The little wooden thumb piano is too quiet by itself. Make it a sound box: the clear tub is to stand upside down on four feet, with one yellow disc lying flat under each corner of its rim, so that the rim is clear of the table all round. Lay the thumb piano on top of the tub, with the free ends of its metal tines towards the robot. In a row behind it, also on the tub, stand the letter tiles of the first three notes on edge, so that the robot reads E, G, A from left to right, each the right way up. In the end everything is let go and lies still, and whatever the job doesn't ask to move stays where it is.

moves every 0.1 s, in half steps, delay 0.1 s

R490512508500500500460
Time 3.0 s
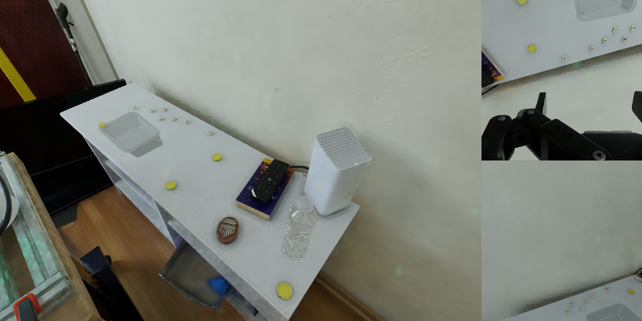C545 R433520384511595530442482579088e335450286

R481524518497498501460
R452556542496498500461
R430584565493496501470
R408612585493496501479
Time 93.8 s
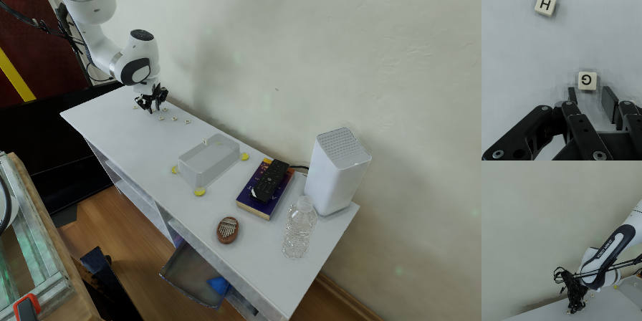C545 R401643475476593527575500566033e406499381

R487506509
R486506507
R486506507
R489506504
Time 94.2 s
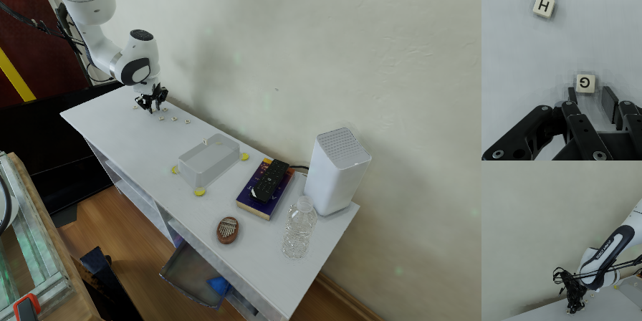C545 R400643476477594527575499567033e405500382

R495502502
R499500497
hold
R502498496
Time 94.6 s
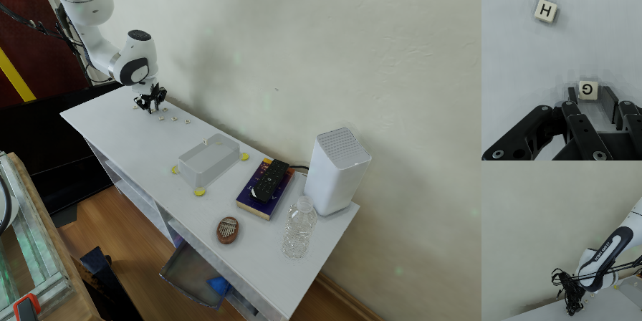C545 R399644476478594526575499567033e403500383

R499498497
R497498497
R497498497
R496498498
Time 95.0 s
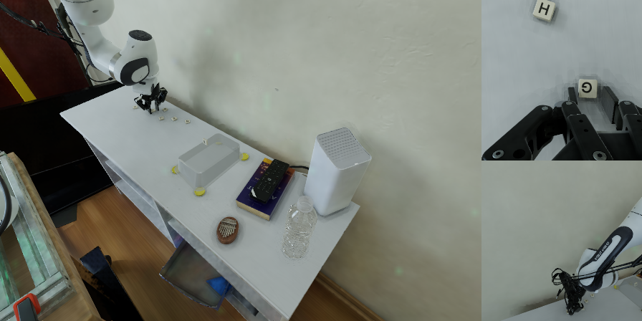C545 R399644476477594526575500566033e403500383

R498498499
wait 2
R499496502502506501500
R498496504502512501500
R498496504502512501500
R497496505503510499500
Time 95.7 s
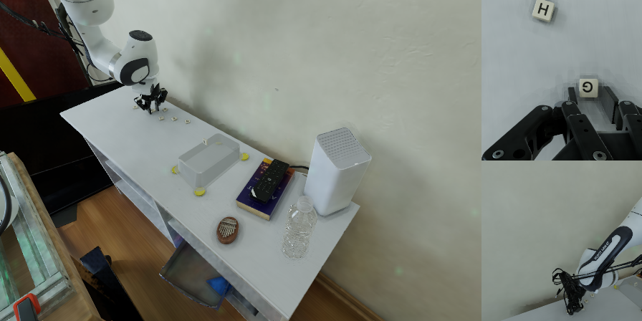C545 R399644476477594526577502564033e403500383

R496496505503506497500
R497496505503504497500
R498496504504502495500
R501496503
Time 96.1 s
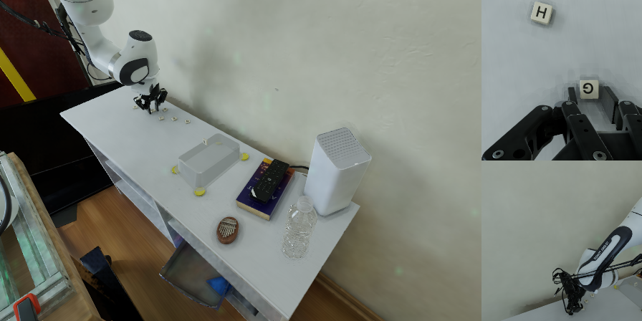C545 R399644476477594526579502562033e403500383

hold
R500500496
R501500494
R503500495
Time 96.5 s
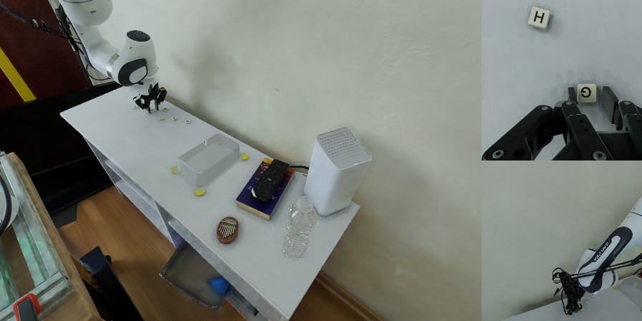C545 R399644477478594528579500561033e403500383

R502498496
R502496496
R501496498
R501496498
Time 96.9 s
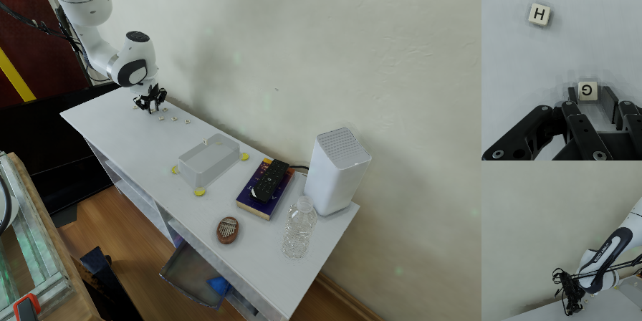C545 R399644477479594528579500561033e402500383

hold
hold
hold
hold
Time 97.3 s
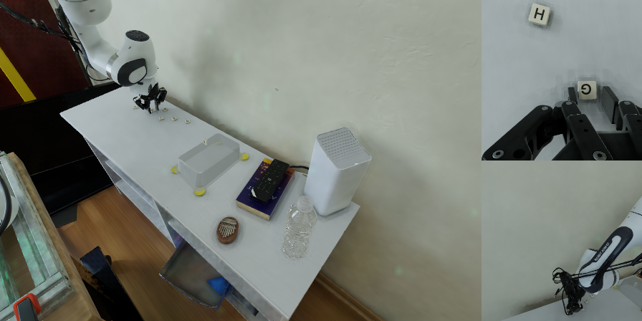C545 R399644476479594528579499561033e402500383

hold
R499500502499500502467
R499500502499500502467
R499500502499500502470
R499500502499500502479
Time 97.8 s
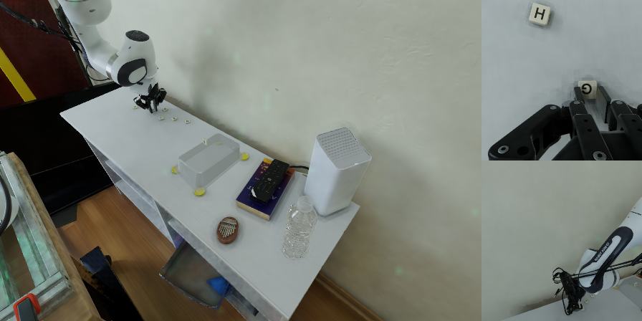C545 R399644476479594528579500561019e402500383

R499490502499500502482
R499480502499500502482
R500460500497506503482
R498446495495510506490
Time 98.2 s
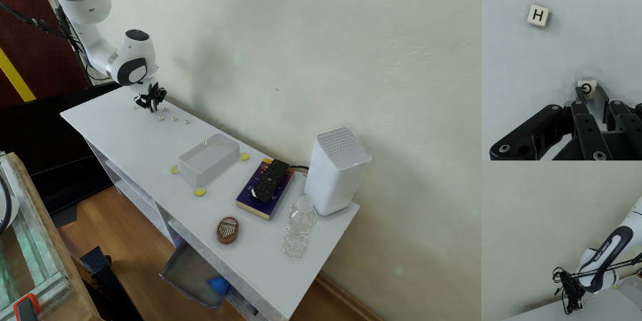C545 R399643477479594528580499560018e402499383

R506436478488528516490
R512434464483544527490
R527436442478564538490
R541438426475578548490
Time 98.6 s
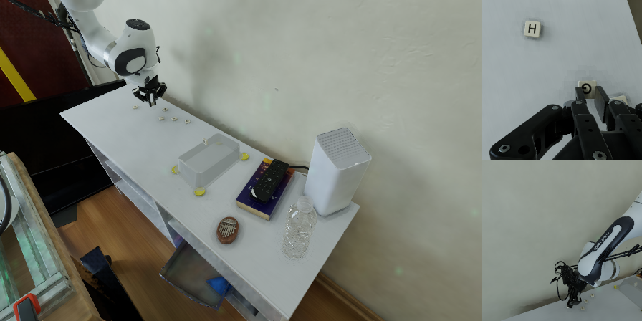C545 R401635476477593527588509546018e402493380

R549444413475584554490
R553448410474588556490
R551452409476588557490e556454422
R547454414478590558490
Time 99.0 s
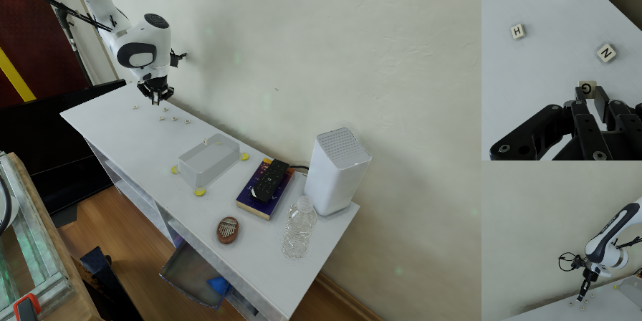C545 R409629466467590527594532508018e408486373

R543454416481590560490
R544456419483588560490
R546456420487588562490
R550458420488588563490
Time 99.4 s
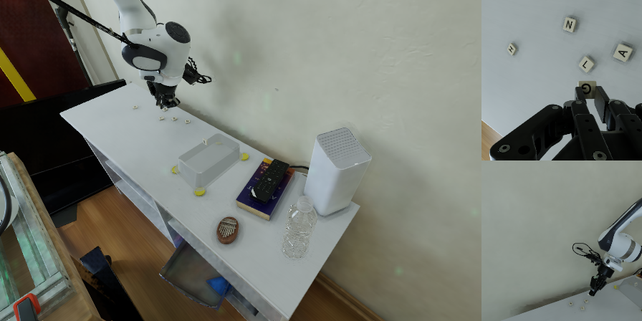C545 R419623452456581538569558456018e416481361

R552458421492588565490
R553458423495588564490e538478408
R555458424497588565490e533480410
R557458425499588564490
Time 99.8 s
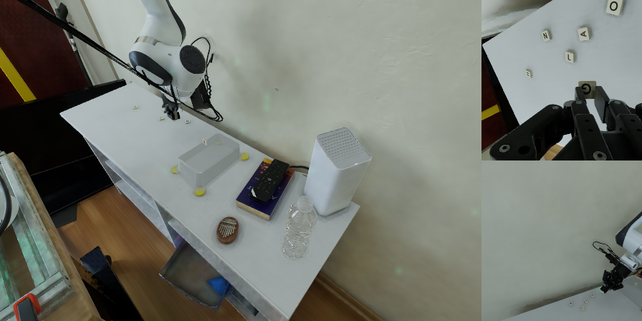C545 R428620439454569556519569430018e424478348

R557460425502586563490
R559462424506586562490
R561462425509588561490
R564464424513590561490
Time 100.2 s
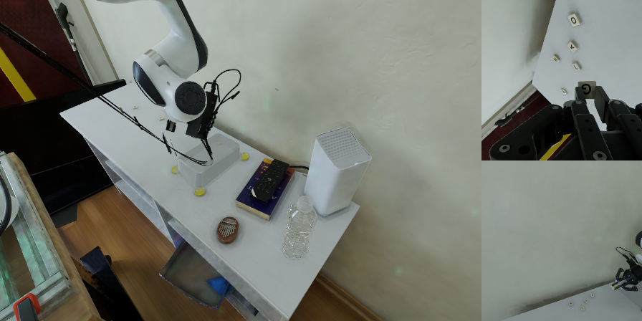C545 R438617426465556575464566434018e428477335

R564464424517590559490
R567466423519590555490e507492409
R567468423522590552490e504494409
R567470423523590550490
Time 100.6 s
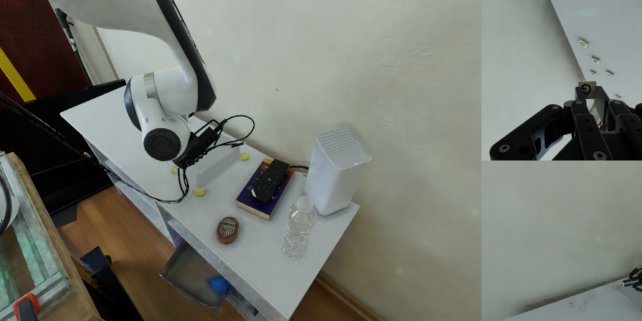C545 R447615415487545588424553462018e430476323

R568474419524592549490
R570478416525592547490
R570484416526594543490
R569490417527594541490e503526398
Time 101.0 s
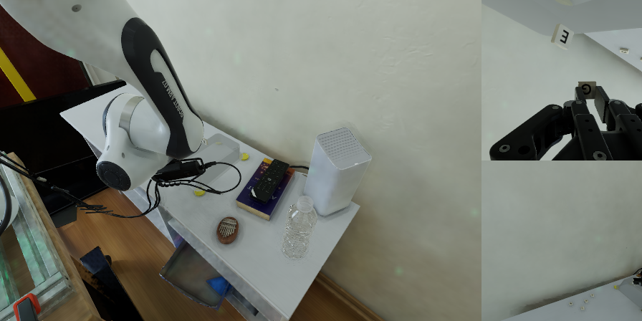C545 R458613400526537589405528516018e431477311

R561504429527588537490e510544397
R556516442527582532490
R542528467521562521490
R530538492516542514490
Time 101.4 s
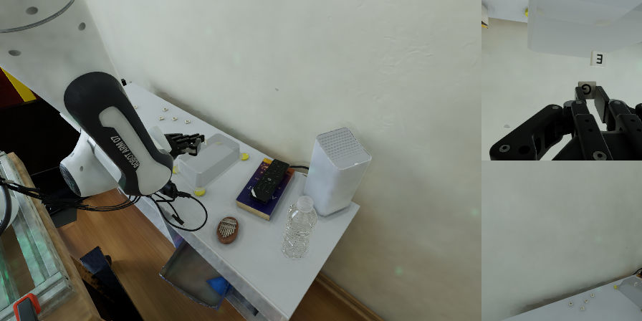C545 R467615387557536574420507559018e431479301

R522532510511522505490e525586437
R519526520506510501490e520578439
R526514516504506495490
R525510512502504496490
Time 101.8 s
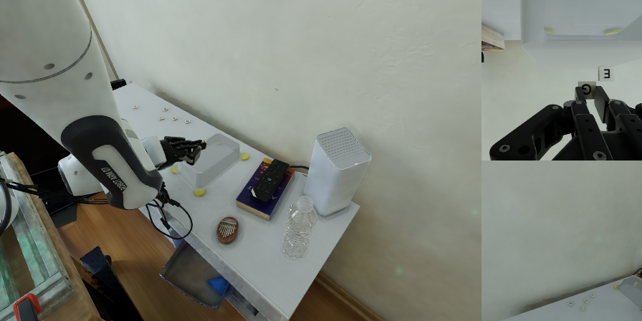C545 R467619386564537567428499569018e434486296

R521504512
R517500515
R515498516
R514498513
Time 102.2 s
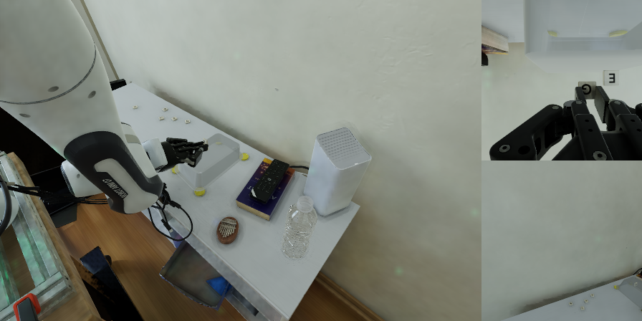C545 R469620386565536567429499570018e434490293

R511500510
R507504503
R504504502
hold
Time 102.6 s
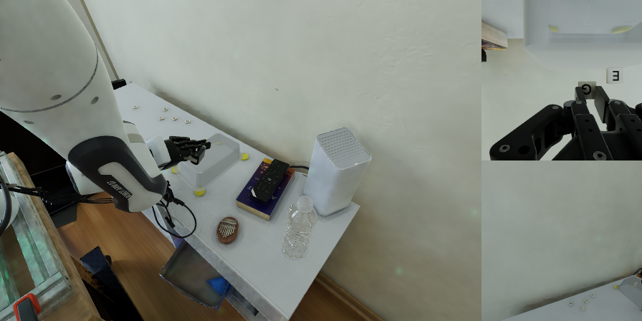C545 R471620388566535566429500570018e435491291

R497500503
R497498503
R497496503
R497496501
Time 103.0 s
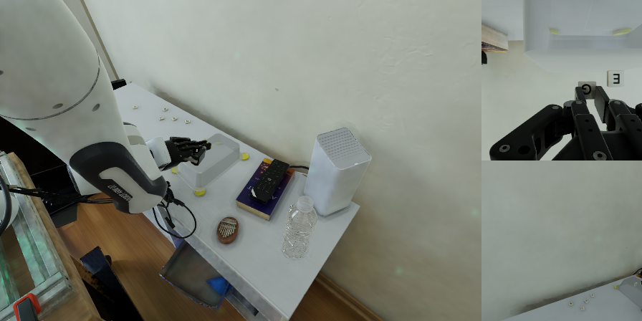C545 R471621388566536566429500571018e435492290

hold
hold
hold
hold
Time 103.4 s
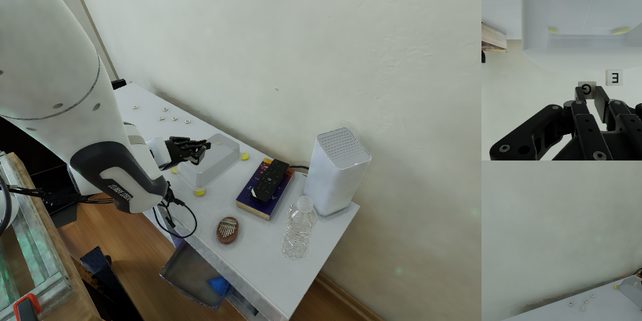C545 R470620388566535567429500570018e435493290

R505500504
R509502509
R514504513e504516495
R514506513e504520491
R512512512
R509518509
R505522504
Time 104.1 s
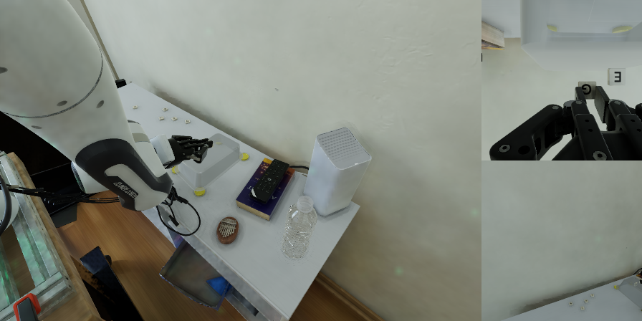C545 R472620389565535567428500569018e435493290

R503524503e507544479
R501522503e506538478
R503518499
R504512500
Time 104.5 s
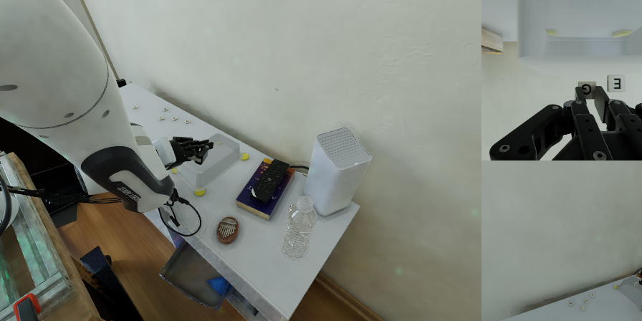C545 R472622390565536567428500569018e436495289

R504508500
R504506502
R503504503
R501504503
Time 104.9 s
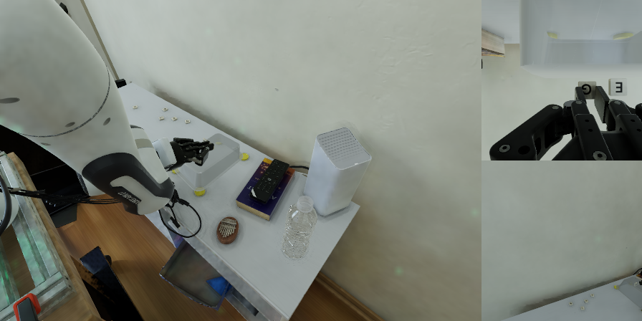C545 R472623390565536567428500570018e436497288

R502504501
hold
hold
hold
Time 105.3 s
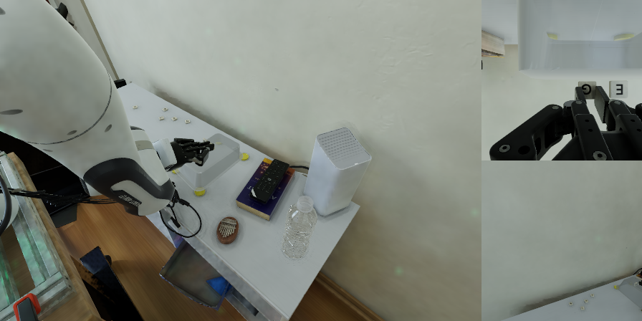C545 R473624390565535567429500570018e436498287

hold
hold
hold
R498498499500500500514
R498498499500500500509
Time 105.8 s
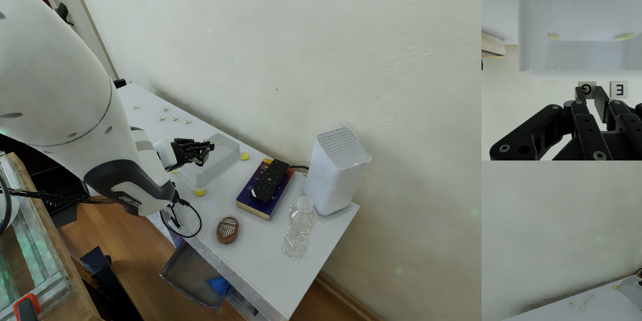C545 R473624390565535567429500570018e436499287

R498498499500500500509
R498498499
R494490495
R489482490e489488482
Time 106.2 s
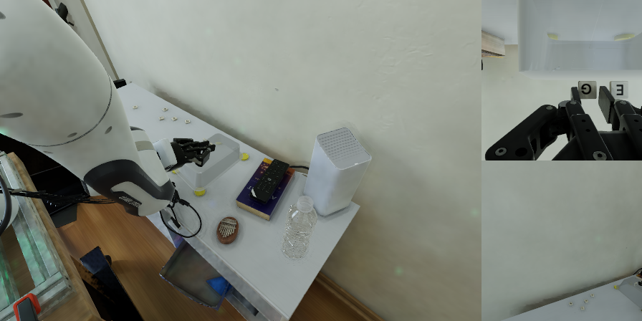C545 R473624390565535567429500570027e436499287

R483470483e482478476
R478462477
R480464477496496498500
R482466483491490496500
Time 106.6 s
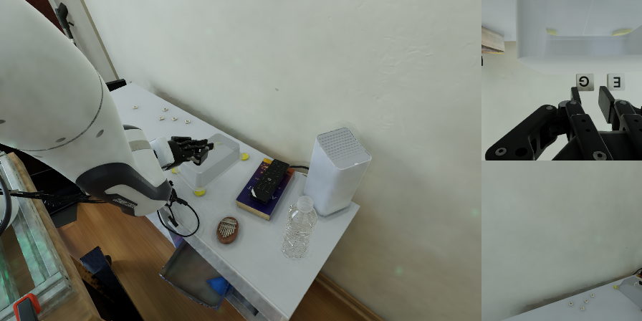C545 R472622390566535567429499570027e435498285

R479464502475472493500
R478460519463454489500
R472458538450434479500
R468460551445420472500
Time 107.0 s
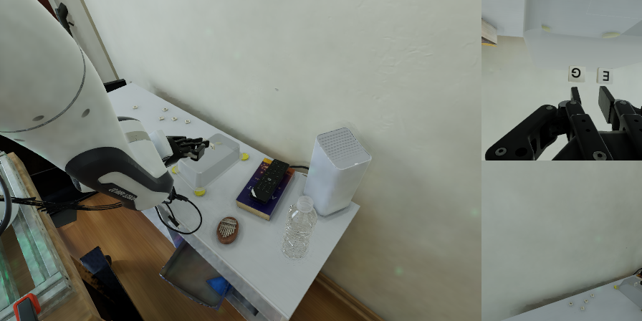C545 R468619390557541571420508559027e432491285

R466468564444412463500
R465474572447408458500
R466480574452408451500
R465488572457408449500
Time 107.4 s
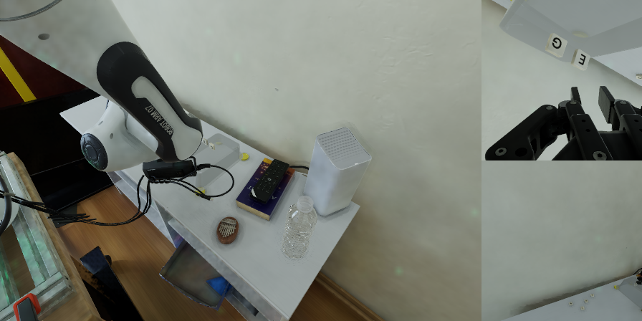C545 R462615398531553579407534514027e430479299

R465494570463410446500
R465498570469410444500
R464500569473410439500
R463502571478410439500e483482598
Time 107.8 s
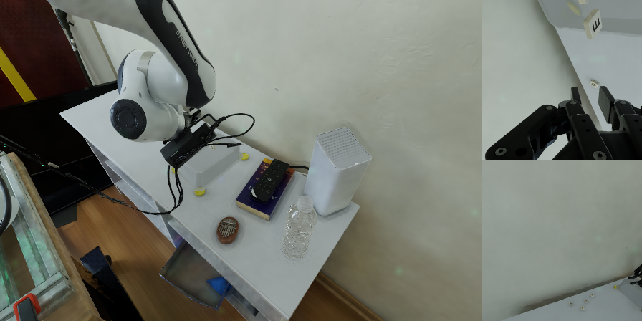C545 R456615408509562578426556463027e430475313

R463504571480410438500
R463506571481410436500
R464506569483410437500
R462506568483410437500
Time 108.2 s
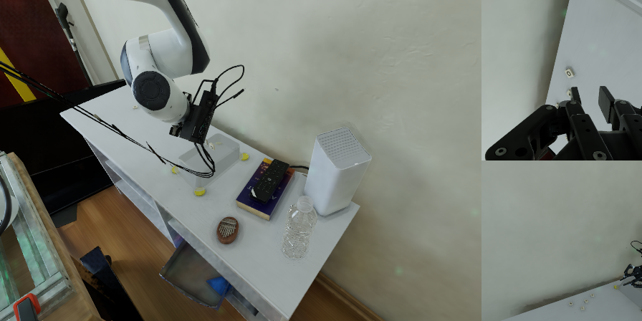C545 R450616418494570571472567432027e429475325

R463508566485410438500
R463510566485410438500
R461512566484410440500
R459512565481408441500
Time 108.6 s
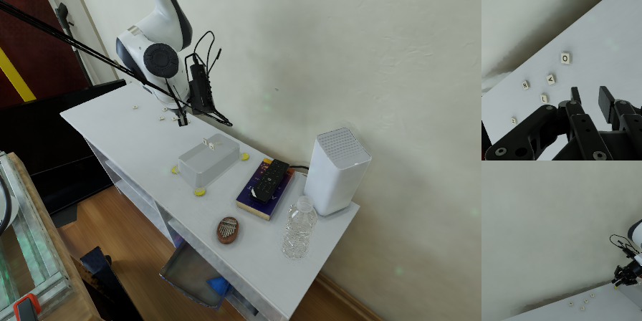C545 R445618428487578561528562427027e426475337

R457514564480408442500e417480622
R457512564477408445500
R457510564473408448500
R457508564470408451500
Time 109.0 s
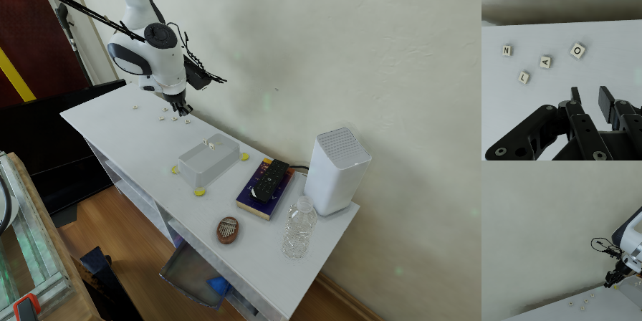C545 R440621437486587548572542445027e419474351

R454510562467408456500
R453512558464410459500
R458518553459410465500
R461524550453412467500
